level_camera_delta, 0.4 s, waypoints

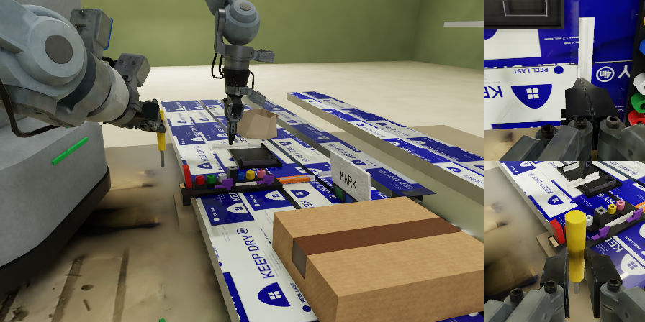R -146 172 637, 22 49 84, 97 0 -26, 13. L -29 287 938, -9 100 -3, 24 -1 -97, 0. Camera 448, 0 34 94, 100 0 0

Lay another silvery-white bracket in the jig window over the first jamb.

R500500500500500500487 L467498386500498501499
